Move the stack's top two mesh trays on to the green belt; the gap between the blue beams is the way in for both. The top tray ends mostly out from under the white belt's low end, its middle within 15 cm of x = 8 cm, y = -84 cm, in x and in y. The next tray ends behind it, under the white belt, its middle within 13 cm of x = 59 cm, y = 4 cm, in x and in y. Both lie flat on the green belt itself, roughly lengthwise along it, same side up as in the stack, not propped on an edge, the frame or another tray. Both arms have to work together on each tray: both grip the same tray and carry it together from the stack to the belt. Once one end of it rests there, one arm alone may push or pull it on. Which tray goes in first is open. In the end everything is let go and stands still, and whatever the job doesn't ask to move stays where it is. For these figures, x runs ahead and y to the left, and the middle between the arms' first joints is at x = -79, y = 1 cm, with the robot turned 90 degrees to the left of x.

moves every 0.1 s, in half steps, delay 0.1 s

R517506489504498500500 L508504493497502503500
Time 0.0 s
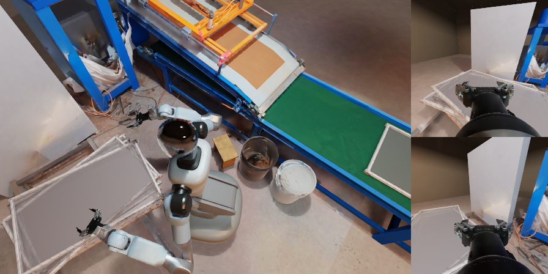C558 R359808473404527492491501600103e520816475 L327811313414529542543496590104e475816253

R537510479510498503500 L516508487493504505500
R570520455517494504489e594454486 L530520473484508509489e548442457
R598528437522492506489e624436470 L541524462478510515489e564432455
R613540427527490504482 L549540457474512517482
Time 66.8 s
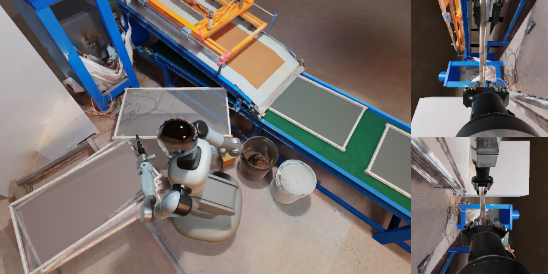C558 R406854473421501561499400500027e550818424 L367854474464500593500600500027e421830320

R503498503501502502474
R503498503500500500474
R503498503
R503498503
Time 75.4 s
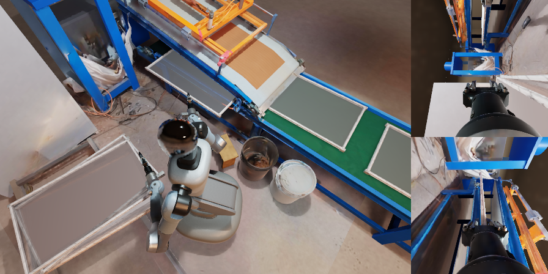C558 R462859587482501598501400501027e523834439 L380849432448500586500600500051e435829280

R524438533506502500490
R533426545509504501490
R533430551509504501490
R545434564510506498490
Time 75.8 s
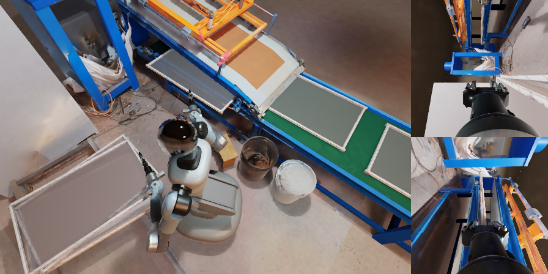C558 R466852593483501599501400501027e524833443 L380849432448500586500600500051e435829280

R554444575508508499490
R560458580508510499490
R561464581509510501490
R564468580507512501490e491478559
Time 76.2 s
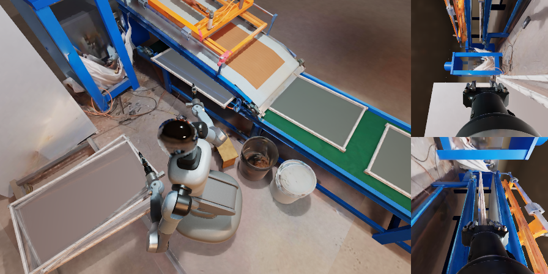C558 R476847607487499599501400499028e523830452 L380849432448500586500600500051e435829280

R568470578506514500490e490474560
R568472574507516497490
R571476571506516498490
R573476570504516500490
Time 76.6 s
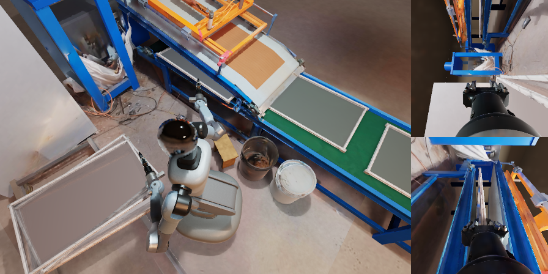C558 R487847621496498600500400498028e519826462 L380849432448500586500600500051e435829280

R572472568504518500490
R569474565502518499490
R568476561502516499490
R563478556497516499490
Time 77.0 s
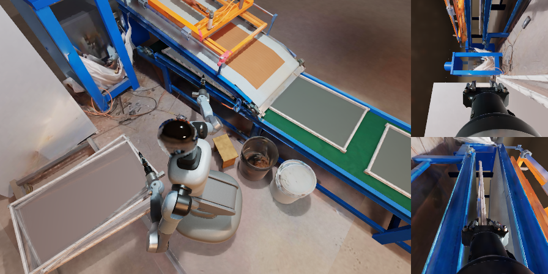C558 R500846633506500600501400500027e514821472 L380849432448500586500600500051e435829280

R559480550496514500490
R542480539496510500490
R530486527496506500490
R517486515
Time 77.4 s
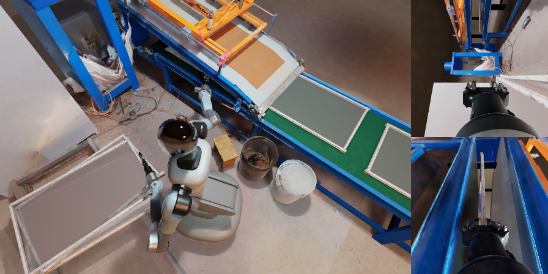C558 R508846640513505599501400505027e511817478 L380849432448500586500600500051e435829280

R509482507
R504480505
R504480505
R502480506
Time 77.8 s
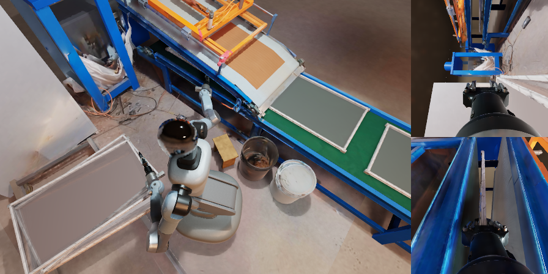C558 R509846641514506599502400506027e511816479 L380849432448500586500600500051e435829280

R502480506
R502482506
R500484506
R500486504
R499490503
R498494501
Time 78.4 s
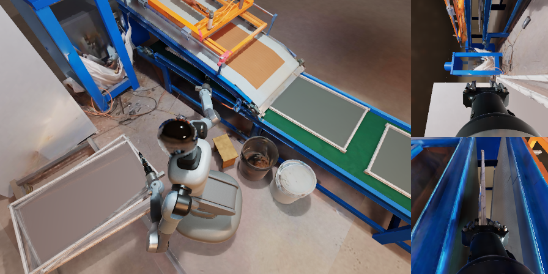C558 R509845641514505599501400505027e511816480 L380849432448500586500600500051e435829280

R496496501
R496496501
hold
hold
hold
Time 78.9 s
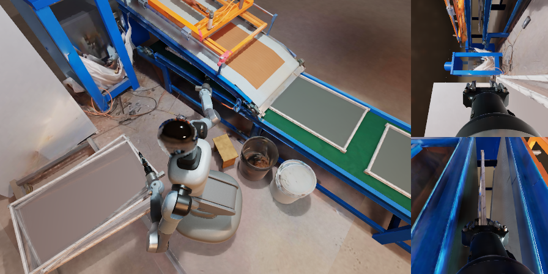C558 R509844641514504599501400504027e511815480 L380849432448500586500600500051e435829280

hold
R498510505492506501490
R498518512482510503490
R499524513478512504490
R503532512476514505490
R505544502479508506490
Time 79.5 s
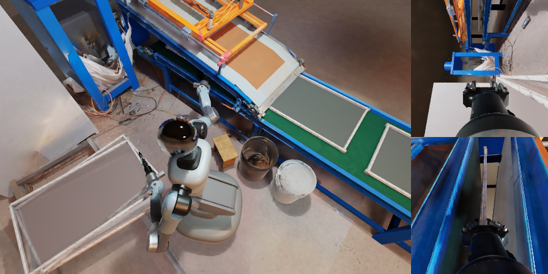C558 R507843645521515597503401515029e508813484 L380849432448500586500600500051e435829280

R510544492484504504483
R511550489480502504506
R511550489476502505505
R510536492483502505514
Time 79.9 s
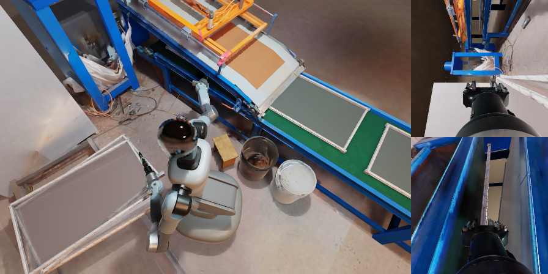C558 R508849645521527594506404526035e507810486 L380849432448500586500600500051e435829280

R507520495488502503511
R505518485493502503507
R502516478
R496520458
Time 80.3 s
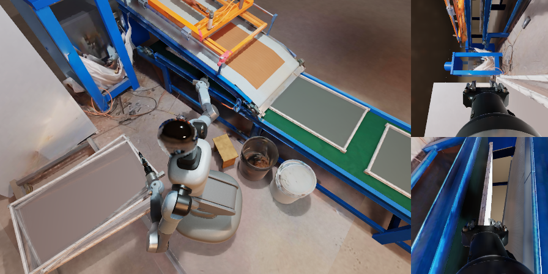C558 R507849644521530593507405529046e510811484 L380849432448500586500600500051e435829280

R495518444
R488510427
R483504414500498500500
R477508393500494500500
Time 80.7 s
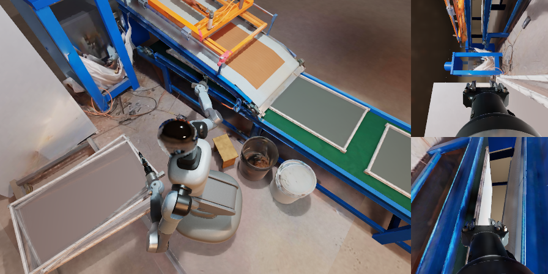C558 R505847631521528594506404528046e518818473 L380849432448500586500600500051e435829280

R477514378498494501500e546556393
R476506374499494503500e533554388
R474502375500494504500
R476502380499494503500
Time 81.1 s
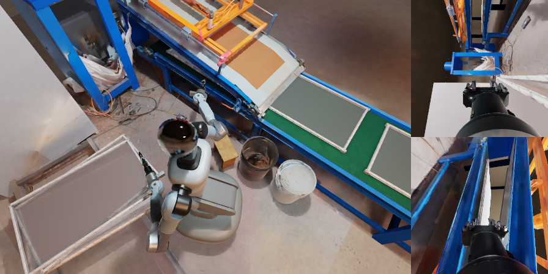C558 R499846607517526595505403526046e526827454 L380849432448500586500600500051e435829280

R477506384498494501500
R484512412e496530413
R493516438496498501500e474534429
R498520468495500504500
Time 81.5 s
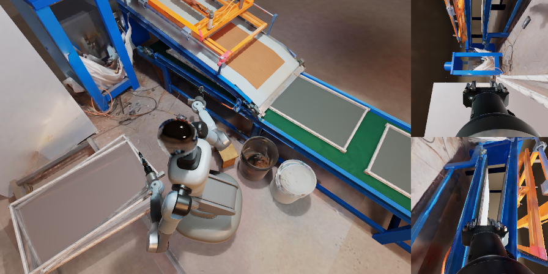C558 R495843590513524596503403524046e529831439 L380849432448500586500600500051e435829280

R505524485494502502500
R508524493494502502500
R508526493494502502500
R508526493494502502500
